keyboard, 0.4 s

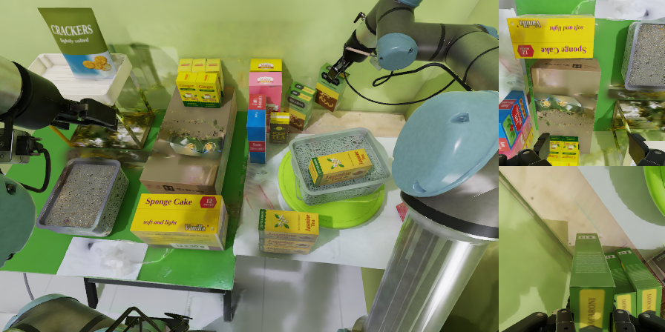R 251 572 701, -27 93 26, -71 0 -71, 33. L -307 352 319, 2 89 45, -100 0 5, 87. Camera 771, -4 85 53, 100 4 0

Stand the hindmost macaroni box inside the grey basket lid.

R> a1 r23 w3 e3 x1
